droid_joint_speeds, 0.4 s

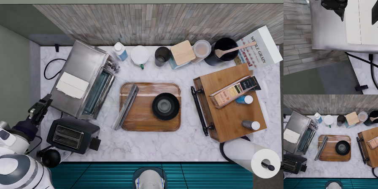R joints 46 10 11 -105 -60 119 23, 521 467 332, 73 -15 -66, -58 37 -73, 37. Camera 516 53 1063, 3 0 -100, 0 -100 0

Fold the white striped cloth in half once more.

[0.01, 0.00, 0.00, -0.01, -0.01, 0.00, 0.02, 0.58]
